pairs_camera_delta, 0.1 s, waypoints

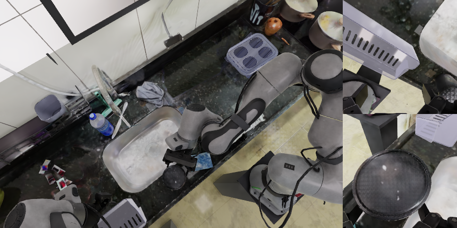R 25 267 947, -20 84 50, -95 -30 11, 88. L -224 368 741, 33 40 86, 31 -90 30, 88. Camera 1027, 0 -32 -95

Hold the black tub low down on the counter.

R: position x=+7 y=-32 z=-2 rotation rx=-0.3 ry=-0.8 rz=+0.5 grip=+1 | L: position x=+0 y=-1 z=-1 rotation rx=+0.3 ry=+0.0 rz=+0.3
